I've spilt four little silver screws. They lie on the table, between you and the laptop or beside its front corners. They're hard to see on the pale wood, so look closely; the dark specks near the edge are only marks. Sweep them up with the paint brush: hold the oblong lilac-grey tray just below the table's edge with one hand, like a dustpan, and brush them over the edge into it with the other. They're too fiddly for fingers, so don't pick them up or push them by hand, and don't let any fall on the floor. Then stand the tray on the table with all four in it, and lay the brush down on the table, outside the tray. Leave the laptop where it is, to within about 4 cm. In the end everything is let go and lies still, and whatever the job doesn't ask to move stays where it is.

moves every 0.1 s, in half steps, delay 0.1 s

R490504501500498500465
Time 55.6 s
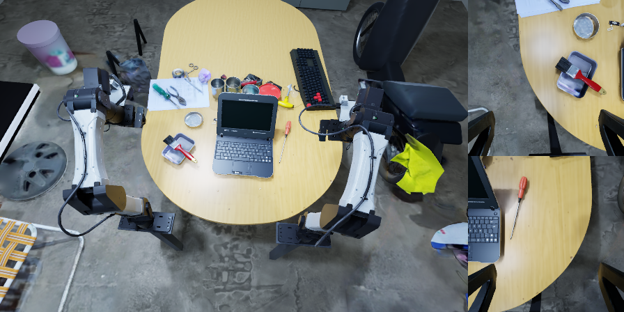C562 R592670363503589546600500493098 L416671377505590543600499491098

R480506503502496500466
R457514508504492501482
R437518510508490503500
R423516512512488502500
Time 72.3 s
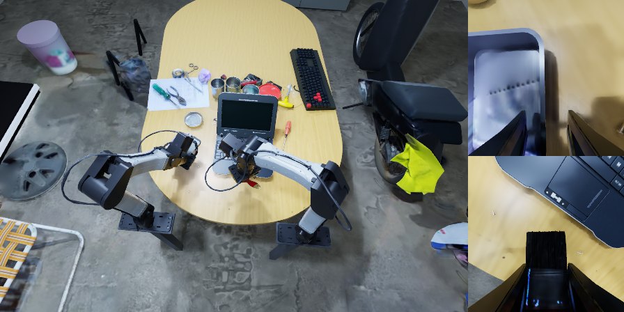C562 R515716342495600508587500549039 L455739378508586551584522450039

L499498506
L499500504
hold
hold
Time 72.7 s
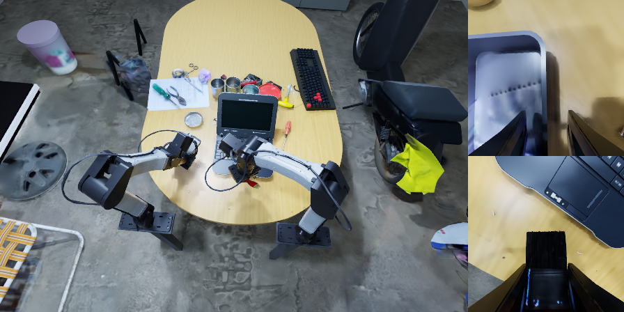C562 R515716342495600508587500549039 L455739379509585552584522450039

hold
hold
hold
hold
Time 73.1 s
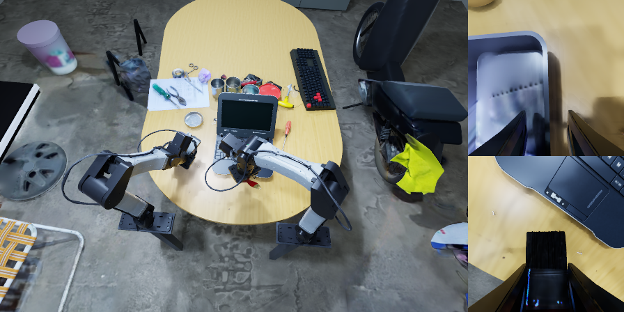C562 R515716342495600508587500549039 L455739379509585552583522449039

L500500500500498498461
L500500500500498500461
L500500500500498500484
hold
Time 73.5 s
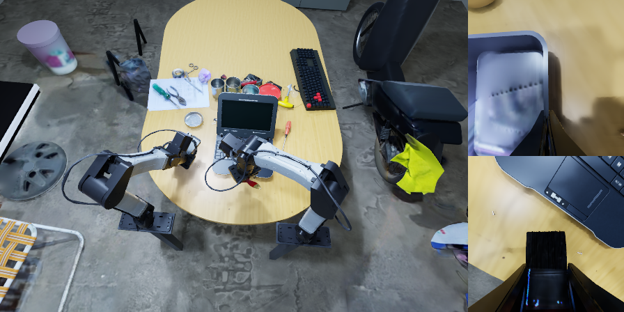C562 R515716342495600508587500549039 L455739379509585552583522449003

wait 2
L502490498
L501482496
L508466483498504500498
L512454470498508500498
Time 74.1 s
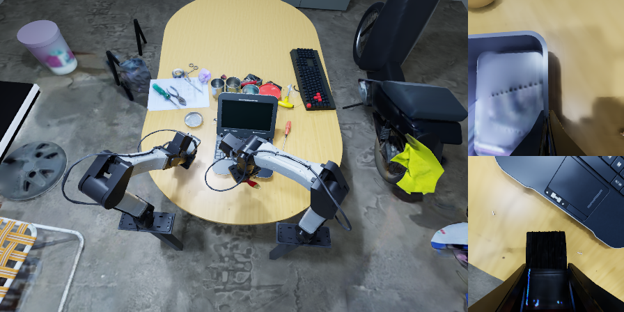C562 R515716342495600508587500549039 L455738379509586551583522449003

L524446450500514498498
L536442439503520496498
L528456454502514498498
L523470445500514500498
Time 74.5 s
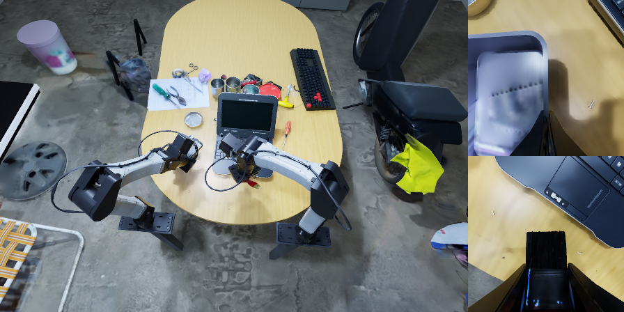C562 R515716342495600508587500549039 L459732372514585550579521442003

L522482435498516502498
L520482441500514500498
L520480435502514500498
L517484433502514502498
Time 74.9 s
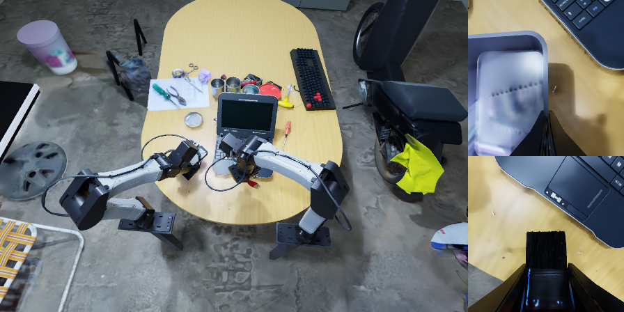C562 R515716342495600508587500549039 L464729362520586547572520433003

L512488442503510504498
L512486438502514502498
L509486434503514504498
L505488445503512504498
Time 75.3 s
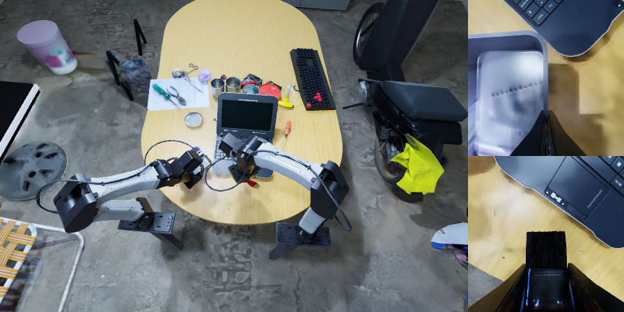C562 R515716342495600508587500549039 L469727352525586545564520426003

L506490439502516502498
L501494435502516502498
L499494444504514501498
L502494437504518501498
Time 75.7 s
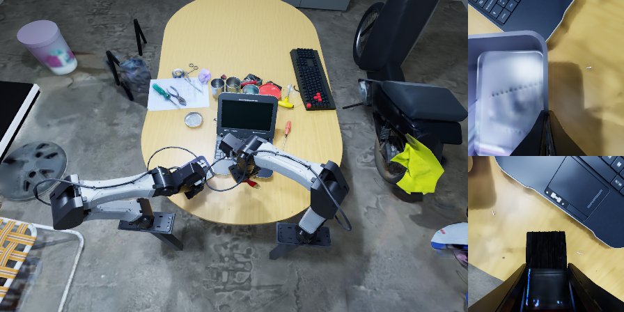C562 R515716342495600508587500549039 L472726340531586540554519418003

L501496435504518501498
L497496448506514501498
L500494441504518501498
L500494439506518501498
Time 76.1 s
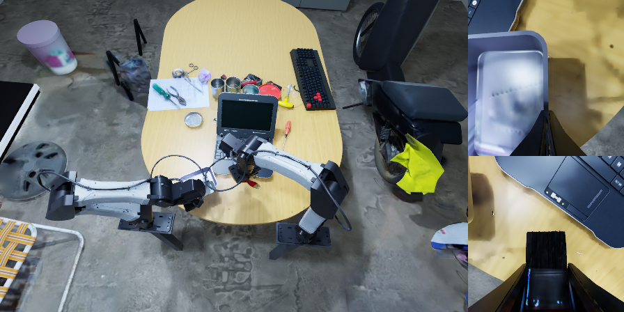C562 R515716342495600508587500549039 L475726329536586535541519411003

L499494450506516501498
L503492445506520499498
L505492443506520497498
L506490451506518497498
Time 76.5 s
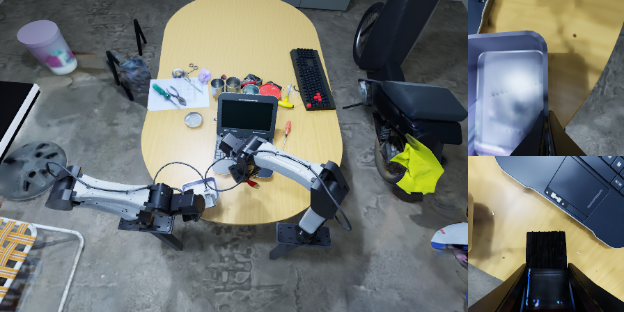C562 R515716342495600508587500549039 L476727318540587530528520406003

R492500499 L507492445504522497498
R486502498500498498490 L508492442506524497498
R484500498 L508490453506520497498
R465498497500496500490 L505492443505524495498
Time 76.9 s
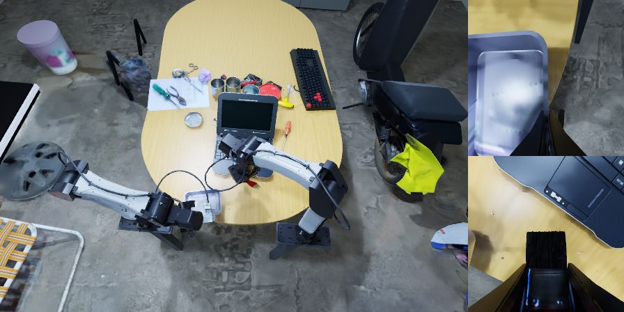C562 R515717342497600507587500549039 L476728306544587523511520403003

R445492495501494504490 L502492439503524494498
R447490493503494504490 L503490449503520492498
R438492490501494504490 L495496446503520492498
R430494487500494502490 L486502443503522492498
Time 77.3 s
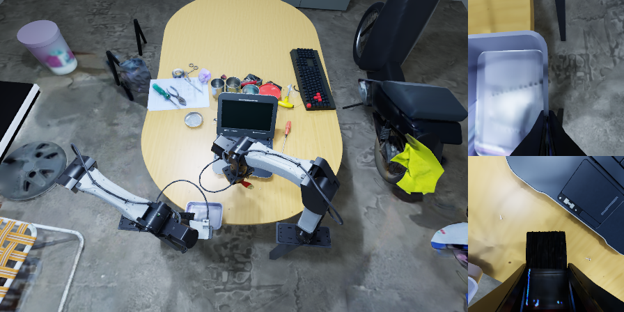C562 R509718342497600506586499551039 L476728296546587516495520402003

R434492491500494502490 L486506453503520494498
R429496485498494500490 L482516454503520494498
R427498481498494500490 L484522454503520494498
R413498479496492501490 L484540452503518494498
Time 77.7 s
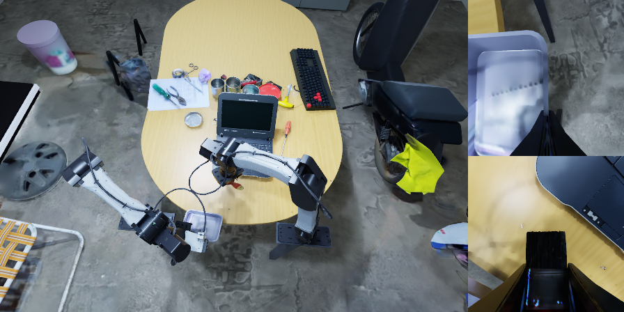C562 R499720341497600506584499554039 L472731287549587509481520404003

R408502476496490499490 L491550461501514492498
R410502474496490499490 L502562482501504490498
R412502473494492499490 L511566489498500488498
R415502471494492497490 L519568491496496486498
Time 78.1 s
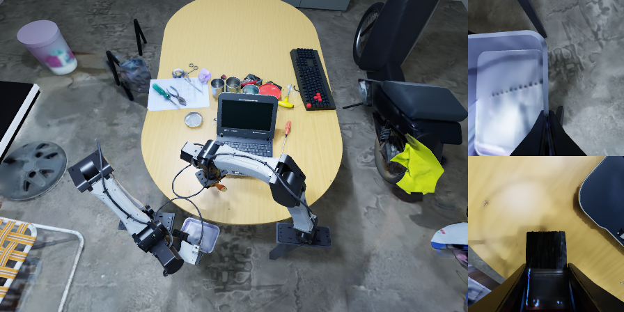C562 R484722340497600505581499559039 L468742282547588506471522407003

R417502471494492497490 L523568489494496485498
R422508476493492495490 L529556490492498483498
R435512478491494495490 L533540492489498481498
R457510481491496495490 L535516487489498481498
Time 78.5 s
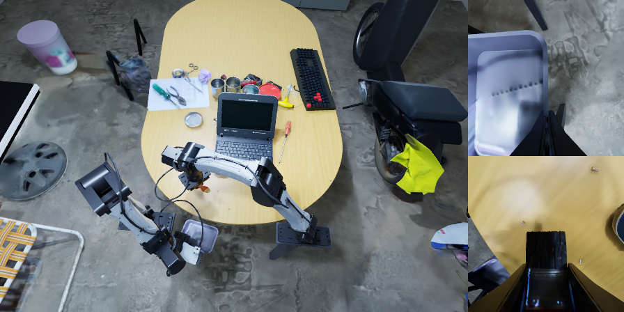C562 R469724339497600505578500562039 L466756283545589508471523407003

R474512483493498495490 L536502495492500483498
R480510485493498495490 L531496504494500485498
R476512487494498497490 L524498517499502490498
R480512485496498497490 L514500514501504494498
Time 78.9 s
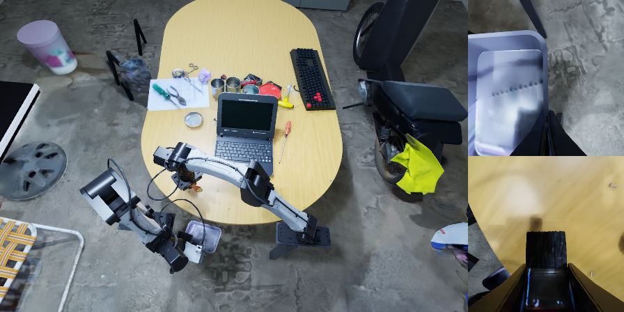C562 R463727340498600504578499563039 L470759284550586505474521406003

R489512481494498497490 L514498512501504496498
R493510481496498497490 L512496513499504496498
R492508483 L510494517
R488508483 L508494517
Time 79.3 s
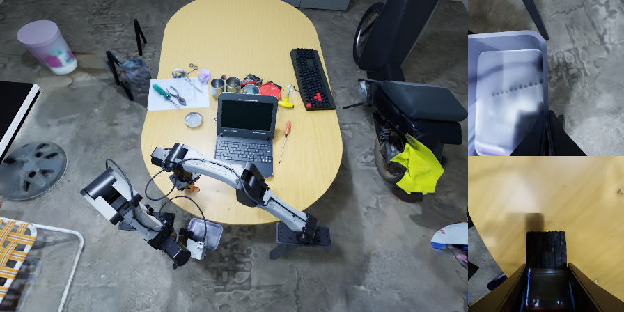C562 R461729340499600503578499563039 L471759287551586506475521405003

R490506483 L509492507501506496498
R490506483 L511490505499506496498
R492506483 L511490507499506496498
R492504483 L509490507
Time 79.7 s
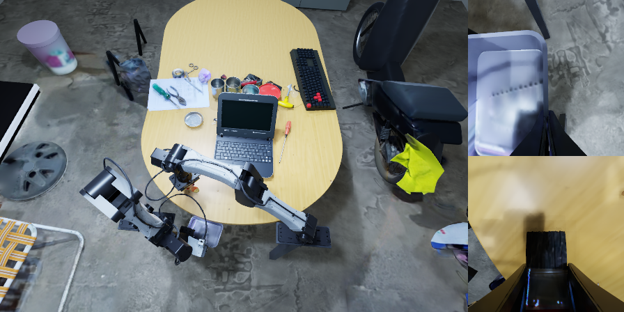C562 R461731340500600503578499563039 L471759289550586505474521406003

R492504483 L506492503501504496498
R494504483 L506492497501504496498
R494504483 L506492497
R494504483 L506492497
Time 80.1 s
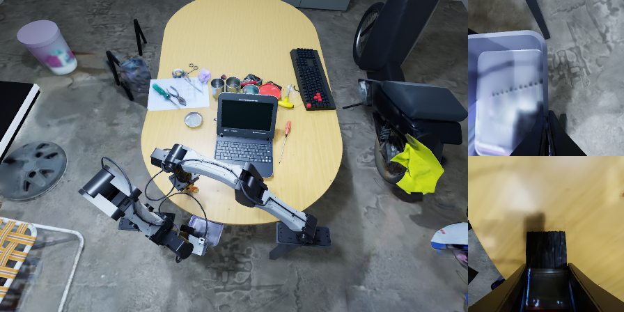C562 R460731340499600503578499563039 L472759289550586505474521406003

R496504482 L506492499
R496502482 L506494499
R496502488 L504496501
R499502494
hold
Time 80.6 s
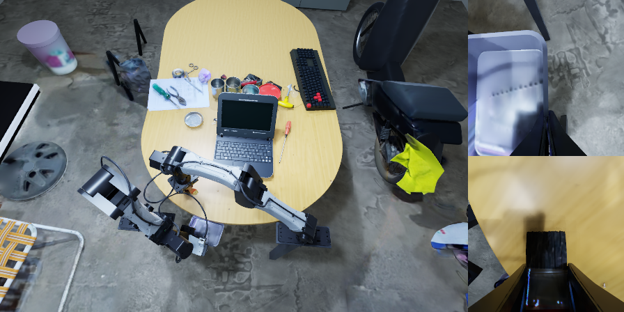C562 R460731338499600502577500564039 L472758289551586505473521406003

hold
hold
hold
hold
hold
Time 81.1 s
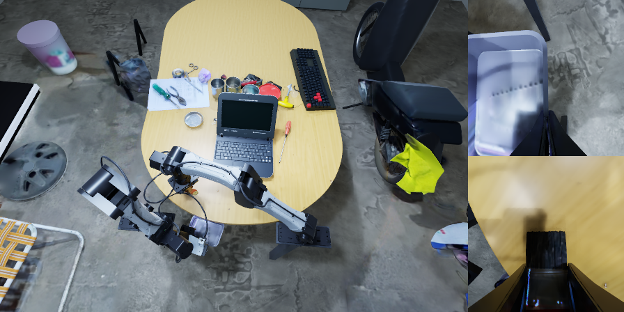C562 R460732338499600502577500563039 L472758289552586505473522406003

hold
hold
hold
R500502500
R502506498
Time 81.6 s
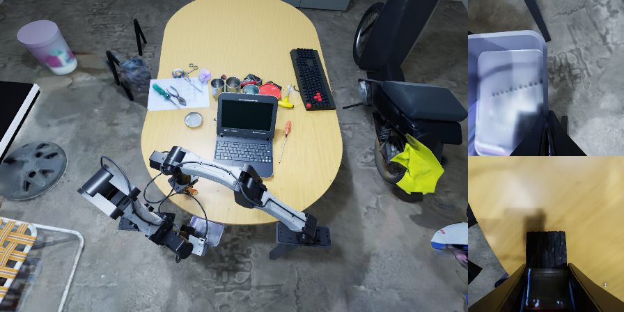C562 R460731338499600501577499563039 L472758289552585505473522406003

R507506491498500500490
R513502488498500498490
R517490476496502501490
R529488462494504497490
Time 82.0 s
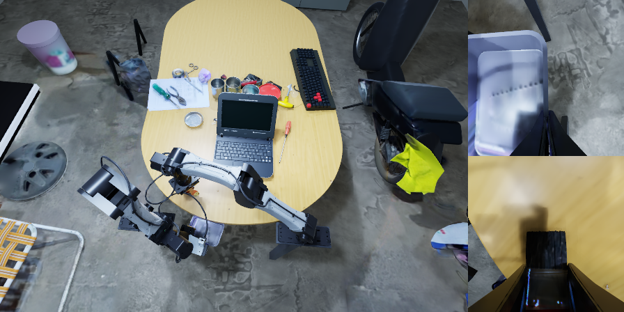C562 R461734338500600501578499563039 L472758289552585505473522406003

R540488448491508493490
R540488440489512493490
R536488439489516493490
R536488437489518493490
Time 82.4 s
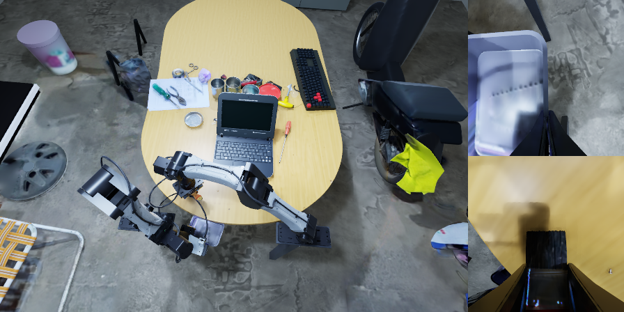C562 R466733332504600498580498560039 L472758289552585505473522406003

R532486437489518495490
R534486435487518496490
R533486433487518496490
R532486435487520496490
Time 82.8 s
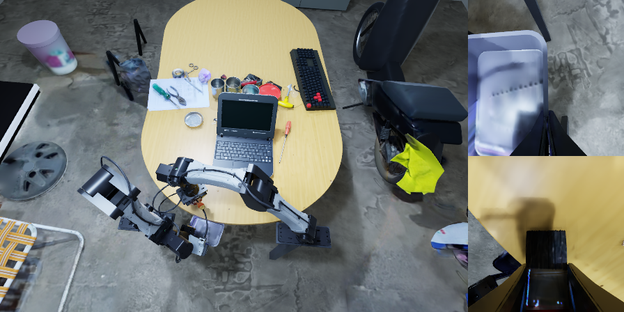C562 R470733324507599493585498552039 L472758289552585505473522406003

R532486435487520496490
R530488434488520498490
R530488434488520498490
R527488432490520499490
